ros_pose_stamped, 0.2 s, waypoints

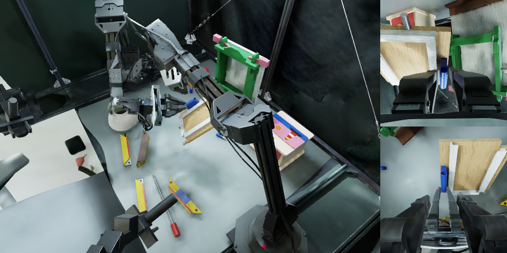R 7 -5 273, 30 -2 -95, -44 -89 -12, 34. L 8 6 180, 89 -37 -25, 41 90 11, 11. Camera -311 -529 794, 35 55 -76, 84 -55 -1
right_pose: {position: {x: 0.0067, y: -0.0051, z: 0.2732}, orientation: {x: -0.960, y: 0.234, z: -0.152, w: 0.028}}
right_gripper: {position: 0.0336}
left_pose: {position: {x: 0.0081, y: 0.0062, z: 0.1802}, orientation: {x: 0.202, y: 0.765, z: -0.085, w: 0.606}}
left_gripper: {position: 0.0112}

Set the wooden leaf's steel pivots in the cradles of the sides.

right_pose: {position: {x: 0.0050, y: -0.0066, z: 0.2782}, orientation: {x: -0.962, y: 0.229, z: -0.147, w: 0.031}}
right_gripper: {position: 0.0343}
left_gripper: {position: 0.0000}
